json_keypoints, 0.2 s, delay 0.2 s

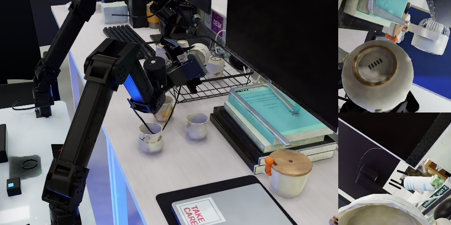R 471 80 184, 88 40 26, 42 -37 -83, 67. L 474 187 216, 20 -93 -32, 35 -24 91, 87. Camera -10 -1026 674, 29 82 -50, 94 -33 0
{"right": {"points": [365.7, 31.2, 152.1, 452.4, 95.8, 219.9, 489.1, 63.5, 147.8]}, "left": {"points": [449.8, 298.6, 254.0, 492.4, 174.6, 264.2, 455.1, 200.2, 166.9]}}

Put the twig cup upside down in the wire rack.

{"right": {"points": [365.0, 31.3, 159.1, 454.1, 91.3, 221.8, 483.4, 68.7, 167.4]}, "left": {"points": [449.3, 298.8, 253.2, 491.0, 174.7, 266.0, 453.1, 198.6, 168.0]}}
